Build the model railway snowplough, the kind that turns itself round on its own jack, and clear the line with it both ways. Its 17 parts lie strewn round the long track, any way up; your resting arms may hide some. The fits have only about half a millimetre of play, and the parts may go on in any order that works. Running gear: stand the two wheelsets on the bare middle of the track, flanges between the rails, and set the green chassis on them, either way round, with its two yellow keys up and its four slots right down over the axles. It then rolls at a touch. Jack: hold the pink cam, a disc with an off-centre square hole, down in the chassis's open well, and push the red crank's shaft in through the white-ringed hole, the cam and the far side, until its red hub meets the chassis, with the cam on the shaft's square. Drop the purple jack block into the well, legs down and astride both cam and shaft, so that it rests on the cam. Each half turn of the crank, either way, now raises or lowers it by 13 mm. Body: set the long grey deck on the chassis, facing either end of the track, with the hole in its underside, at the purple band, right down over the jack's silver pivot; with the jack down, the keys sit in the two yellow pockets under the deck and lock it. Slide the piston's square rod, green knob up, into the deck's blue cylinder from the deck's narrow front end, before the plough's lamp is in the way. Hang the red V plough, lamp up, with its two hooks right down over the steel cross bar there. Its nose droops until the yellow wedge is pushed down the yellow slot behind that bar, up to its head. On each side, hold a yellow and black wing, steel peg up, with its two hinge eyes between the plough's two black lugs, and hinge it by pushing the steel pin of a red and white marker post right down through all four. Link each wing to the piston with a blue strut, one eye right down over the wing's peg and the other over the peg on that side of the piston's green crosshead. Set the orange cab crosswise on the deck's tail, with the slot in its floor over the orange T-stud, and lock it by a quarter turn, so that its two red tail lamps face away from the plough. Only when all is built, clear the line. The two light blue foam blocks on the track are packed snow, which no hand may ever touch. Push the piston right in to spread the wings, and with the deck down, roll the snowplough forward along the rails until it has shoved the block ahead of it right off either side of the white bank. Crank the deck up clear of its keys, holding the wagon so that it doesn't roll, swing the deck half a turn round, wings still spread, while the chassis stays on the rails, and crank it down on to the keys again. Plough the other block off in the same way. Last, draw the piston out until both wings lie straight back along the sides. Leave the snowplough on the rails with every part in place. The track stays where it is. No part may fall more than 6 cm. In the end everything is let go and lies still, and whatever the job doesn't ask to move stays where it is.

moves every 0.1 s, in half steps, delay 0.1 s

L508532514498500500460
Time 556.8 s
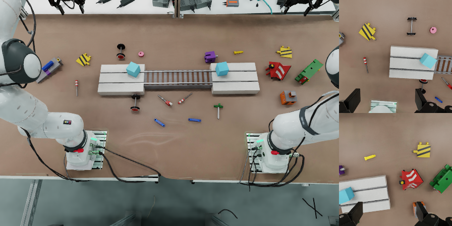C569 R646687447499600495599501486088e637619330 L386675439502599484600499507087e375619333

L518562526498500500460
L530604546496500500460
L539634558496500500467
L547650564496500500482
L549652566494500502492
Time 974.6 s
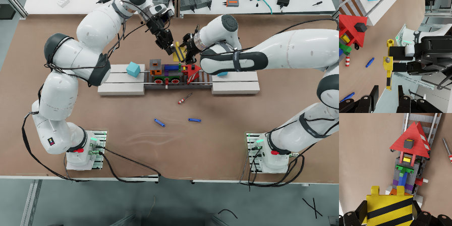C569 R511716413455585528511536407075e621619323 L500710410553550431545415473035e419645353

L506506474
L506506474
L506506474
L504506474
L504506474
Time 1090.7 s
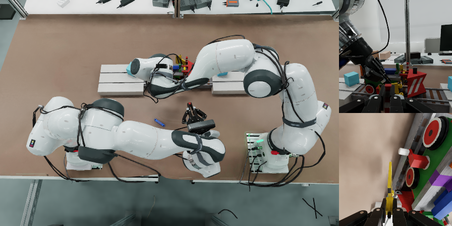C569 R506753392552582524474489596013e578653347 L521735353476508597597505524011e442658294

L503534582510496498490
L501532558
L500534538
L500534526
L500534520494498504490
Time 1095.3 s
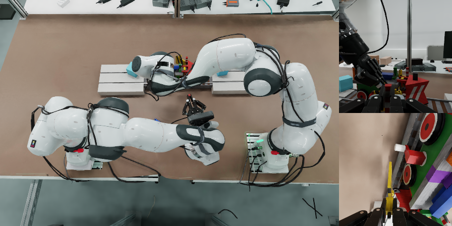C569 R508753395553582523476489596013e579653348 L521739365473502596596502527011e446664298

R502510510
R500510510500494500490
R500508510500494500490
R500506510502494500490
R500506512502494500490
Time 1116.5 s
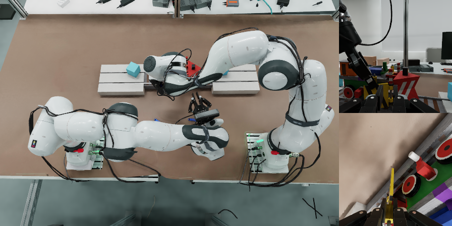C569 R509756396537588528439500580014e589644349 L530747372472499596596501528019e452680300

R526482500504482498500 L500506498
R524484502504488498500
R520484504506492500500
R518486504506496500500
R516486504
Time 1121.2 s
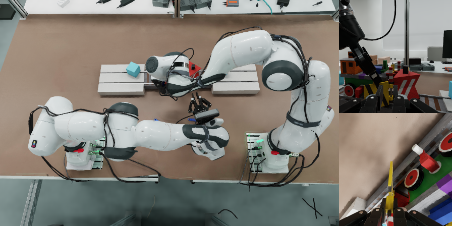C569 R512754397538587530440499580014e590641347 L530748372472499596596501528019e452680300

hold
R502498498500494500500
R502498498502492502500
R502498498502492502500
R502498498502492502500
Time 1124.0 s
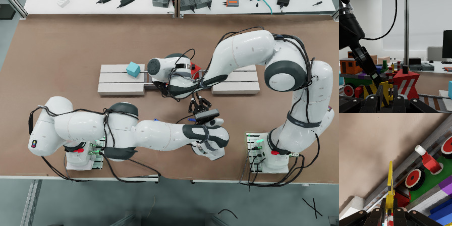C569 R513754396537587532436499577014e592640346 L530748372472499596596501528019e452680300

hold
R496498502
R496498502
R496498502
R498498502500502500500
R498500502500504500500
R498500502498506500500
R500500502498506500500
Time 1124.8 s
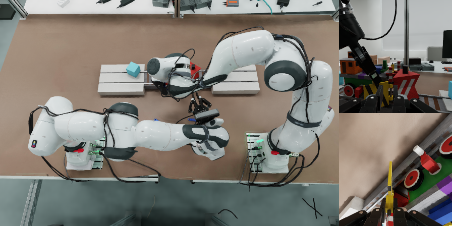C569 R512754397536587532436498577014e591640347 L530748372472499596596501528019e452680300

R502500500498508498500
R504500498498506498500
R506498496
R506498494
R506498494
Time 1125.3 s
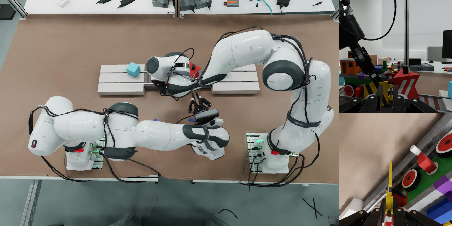C569 R511754398537588532438498578014e591641347 L530748372472499596596501528019e452680300

R506498494
R504500494
R502500492
R500500492
R500500494
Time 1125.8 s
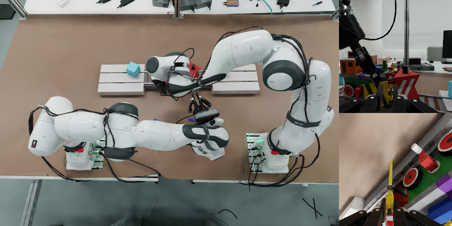C569 R512754397538587531439499579014e591641347 L530748372472499596596501528019e452680300

hold
hold
hold
hold
hold
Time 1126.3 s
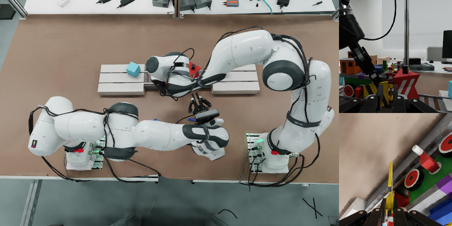C569 R512754397538588530439499579014e591641347 L530748372472499596596501528019e452680300

hold
hold
R502498502500500500508
R500498502500500500508
R500498500500500500508
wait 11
R494484496 L500500500500500500524
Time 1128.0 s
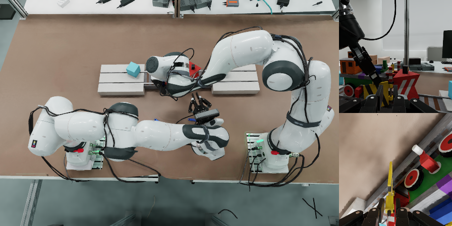C569 R512754397538588530439499579022e590641347 L530748372472499596596501528019e452680300

R488468490 L500500500500500500524
R482454486 L500500500500500500523
R478446482 L500500500500500500511
R478440480 L486506492482500516500
R480438480500498502500 L472512486466502530500
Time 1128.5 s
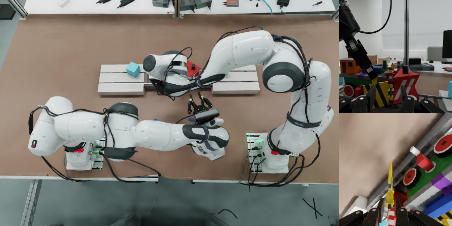C569 R509748395538587530440499580022e590640345 L530748372472500596596502528044e451679300

R506432488502508512500 L452518476444506549500
R532426494504518522500 L434518467427508561500
R578436513506530534500 L422516463417514567500
R616450525508540544500 L414512463413520569500
R648468533510546548500 L412512463413528567500
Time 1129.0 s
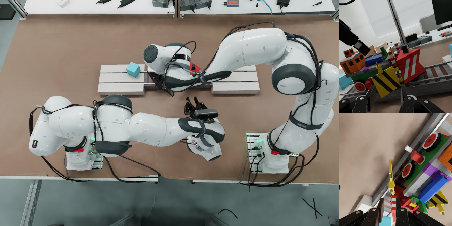C569 R510736394531591526448494585022e597634340 L524753368475521594591539516044e447666303

R666480534510550548500 L410514461413534565500
R670486530508552546500 L410516459415540563500
R668486526506552546500 L412516457417546561500
R662486524504552546500 L416514455421554555500
R658484525502550546500 L418512455422560551500
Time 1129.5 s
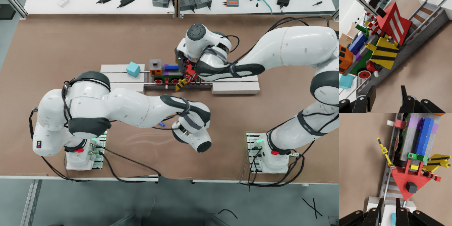C569 R534732402510598519482483597022e618620325 L511758363478557579565569468044e433643313

R654482527500550544500 L420510453424566545500
R652482527498548542500 L422508455426570541500
R644482527496546540500 L424504455430574535500
R636484525494544538500 L426502457432578529500
R620488523494540532500 L430502457436578521500
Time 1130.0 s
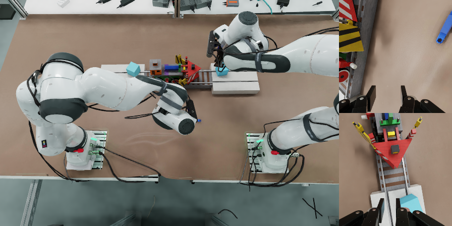C569 R560728408487598513518489598022e631616309 L497764355485584552521554418044e417630320

R606490521494536528500 L434500459440578517500
R584494515496528522500 L442498463448574510500
R568496511496522516500 L450496466454570506500
R546498502500514510500 L458496470460564502500
R528500496500508504500 L464496472464558498500
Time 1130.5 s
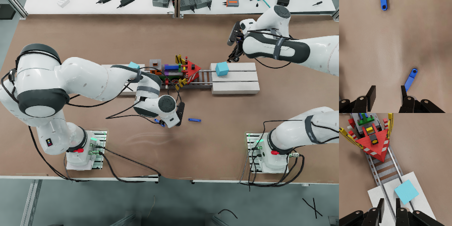C569 R576726413473596511539500592022e637616304 L485768349493597522475519405044e405624322

R516502492 L472498476472550496500
R512502490 L478500480476544494500
R512502490 L482502482480538494500
R514502490 L486504484482536494500
R512502492 L494514488488526494500
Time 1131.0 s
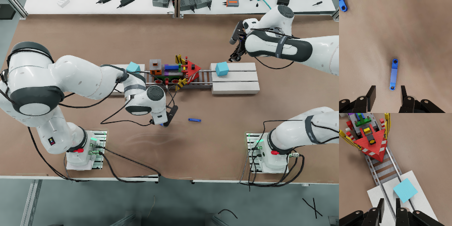C569 R578726413471595511541502591022e638616304 L479772345498600505449503414044e401622323

R510500494 L502524492492518496500
R506500496 L510518494494510496500
L516512494496508498500
L520506496496506498500
R498502504 L520502496496506498500
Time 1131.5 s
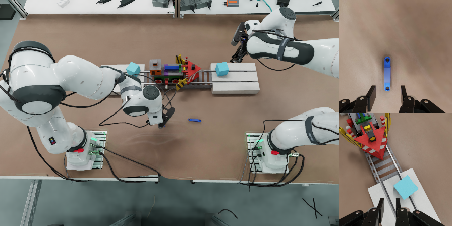C569 R580726412472595512542501591022e639617301 L476776345499600501443501418044e402623324

R498502506 L520498498496506498500
R498502506 L520498498498506498500
R498502506 L520498498
R498502504 L518498500
R498502504 L512500500
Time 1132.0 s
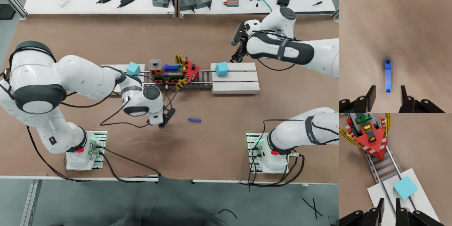C569 R579726412472595512542501591022e639617301 L478775344500600501441501419044e402623324

R498502504 L506502500
R498502504
R498504502
R498504502 L496498500
R498504502 L496498500
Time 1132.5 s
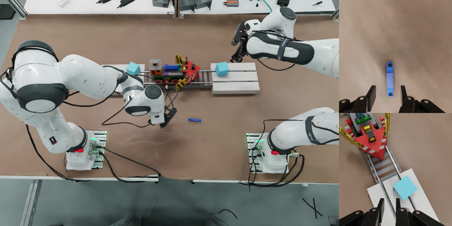C569 R579725412472595512542500591022e639617301 L479776344500600500441500420044e403623325

R498504502 L496498500
R498502502 L496498500
L496498500
L496498500
L496498500
L496496500
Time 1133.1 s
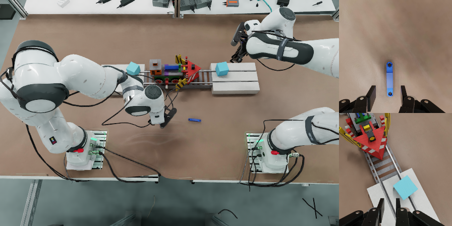C569 R579726412472595512542501591022e638617302 L479776344500600500441500420044e403623325

L498496500
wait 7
L498502500
L498510500500498498500
L498512500
L498518500
L498524500502496498500
L498526500
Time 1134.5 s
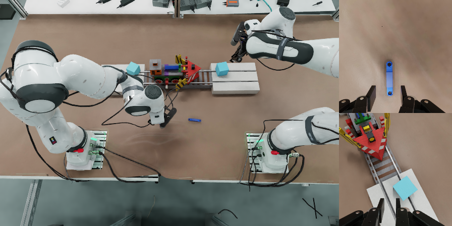C569 R579726413472595512542500591022e638617302 L479776344500600500441500420044e403623325

L500530500
L502534500
L504534500
L506538500
L506542500
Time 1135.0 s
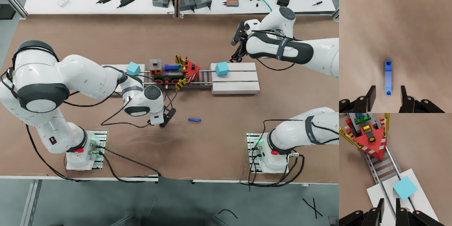C569 R579726413472595512542500591022e638617302 L478777344500600500442500419044e404624325

L506540500
L506542500
L508542500
L508538500
L510540500
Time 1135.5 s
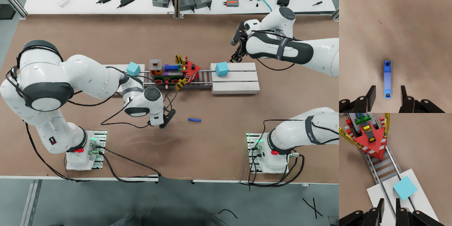C569 R579726412472595512542501591022e638617302 L477780344500600501442500419044e406625327

L510540500
L510538500
L512540500
L512542500
L512540500
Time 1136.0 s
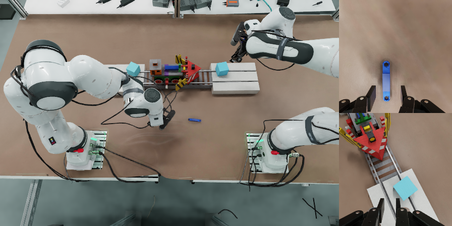C569 R579726412472595512542501591022e638617302 L477783344500600501442500419044e408626328

L514536500
L514530500
L514526502
L514522502
L512522502
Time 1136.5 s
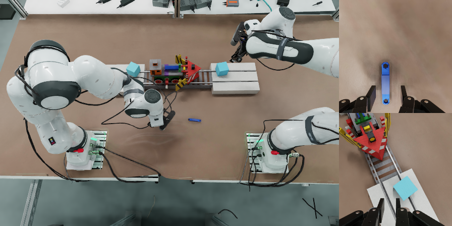C569 R579726412472595512542501591022e638617302 L477785344500600501442500419044e410627329

L510522500
L508518498
L504510500
hold
L500496502
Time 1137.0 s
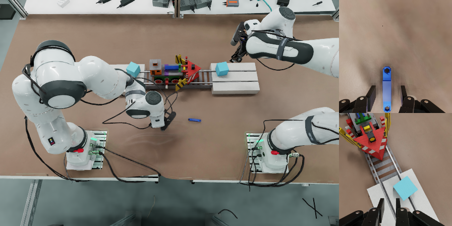C569 R579726412472595512542501591022e638617302 L479789344501600501442501419044e413629330

L500500500
hold
hold
hold
L498498500
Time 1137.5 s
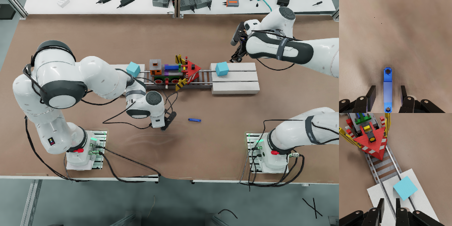C569 R579726412472595512542501591022e638617302 L479789344501600501442501419044e413630330

L496496500
L496496500
L496496500
L496496500
L496496500
L496496500
L496496500
L496496500
L496496500
L496496500
L496496500
L496496500
L496496500
L496496500
L496496500
L496496500
L496496500
L498496500
L498496500
L502496500
L502496500
L502498498
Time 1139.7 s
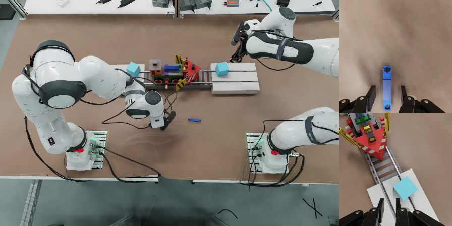C569 R579726412472595512542501591022e638617302 L478788344501600501442501418044e413629330

L502498498
hold
hold
L500500500500500502460
L500500500500500502460
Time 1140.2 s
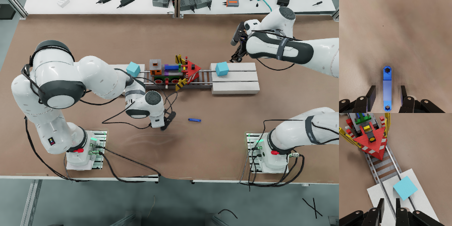C569 R579726412472595512542501591022e638617302 L478788344501600501442502419043e413629330

L500500500500500502460
L500500500500500502473
L500500500500500502487
L500502500500500500487
L502502500500500500487
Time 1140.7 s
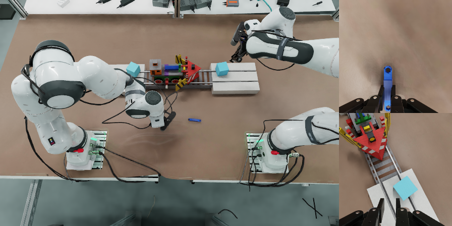C569 R579726412472595512542501591022e638617302 L478788344501600501442501419013e412629330

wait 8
L502468502
L504434502500498500490
L510396516500482500490
L514366532502468500490
L518354550504454500490
L519356562504442498490
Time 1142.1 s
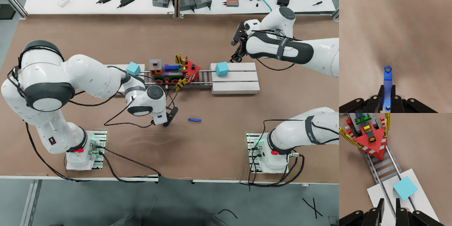C569 R579726412472595512542501591022e638617302 L481776346500600500450500414013e405625326

L525372566502432498490
L529386570502424498490
L533408578500416500490
L539422584500410500490
L543440592500406500490
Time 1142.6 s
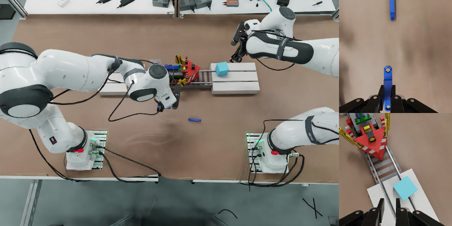C569 R579726412472595512542501591022e638617302 L486752357501600501490501400013e394620320

L547454596500402502490
L551468598498398502490
L555480601498398502490
L559486605498396502490
L561488607498396502490
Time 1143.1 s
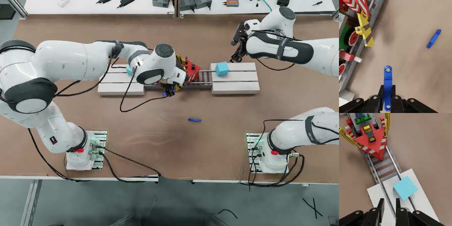C569 R579726412472595512542501591022e638617302 L494741371501600501549501413013e397621324

L561488607498396502490
L561486607498396502490
L559486603498400502490
L557486599498404502490
L553492591498412504490
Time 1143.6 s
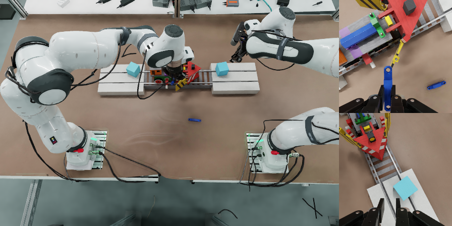C569 R579726412472595512542501591022e638617302 L503735388501600500591499458013e405626331

L549498584500420504490
L541524568500438504490
L533548554502452504490
L522566538502468504490
L514574528502480504490
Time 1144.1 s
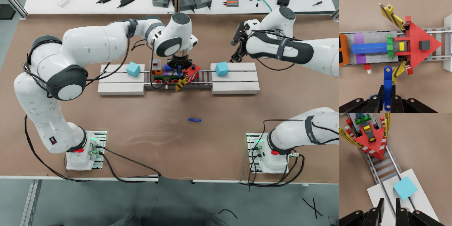C569 R579726412472595512542501591022e638617302 L509734398500600499600500497013e412631337

L512556524502486502490
L510538524504490500490
L510522524504492500490
L508512524506492500490
L508512524504492500490
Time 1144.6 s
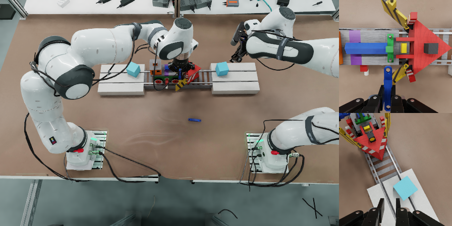C569 R579726412472595512542501591022e638617302 L510741398499600498600501501013e415634339

L506514522504492500490
L506514520504494500490
L506514514
L504510508
L502504504
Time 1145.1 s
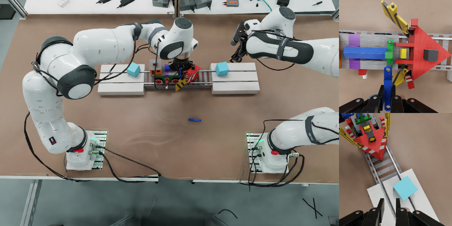C569 R579726412472595512542501591022e638617302 L511742401499600499600501504013e416634339

hold
L498494502
L496494502
L496496500
L494498500
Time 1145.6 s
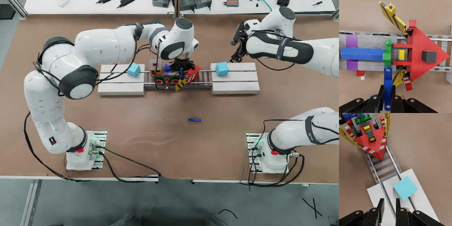C569 R579726412472595512542501591022e638617302 L511743401500600500600500504013e417635340

L494498500
L494498500
L494498498
L494498498
L494498498
L496498496
L496498496
L496498496
L496498496
L496498496
L494510496
L492522496498498502490
L494522496
L498516498
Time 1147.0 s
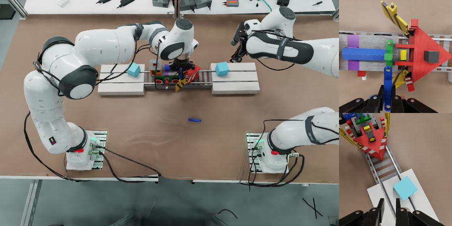C569 R579726412472595512542501591022e638617302 L510744401499600500600501504013e417635340

L502510502
L504508502
L506508504
L506508504
L506506504
L506506504
L506506504
L506506504
L504506502
L504504502
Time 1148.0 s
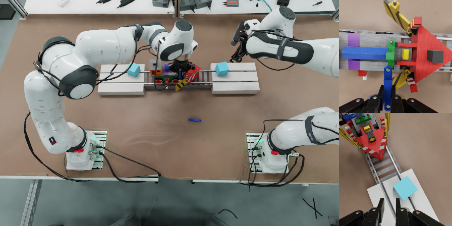C569 R579726412472595512542501591022e638617302 L510745401498600499600502505013e417635340

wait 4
L502498500
L504500502
L504500502
L504500502
L504500502
L504500502
hold
hold
hold
